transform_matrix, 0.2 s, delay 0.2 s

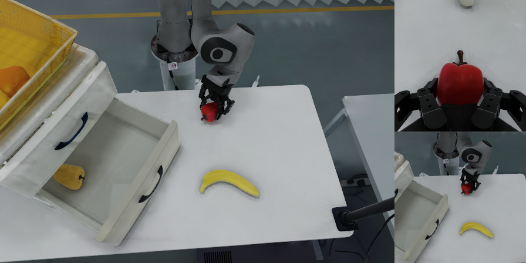R 407 110 30, 32 -33 -89, -71 -71 1, 63. Camera 931 7 862, -47 5 -88, 9 100 1
matrix: 0.626 -0.709 0.324 0.407 -0.626 -0.705 -0.333 0.110 0.465 0.005 -0.886 0.030; gripper: 0.063

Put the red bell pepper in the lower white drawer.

matrix: 0.625 -0.709 0.326 0.408 -0.626 -0.705 -0.333 0.111 0.466 0.004 -0.885 0.030; gripper: 0.017
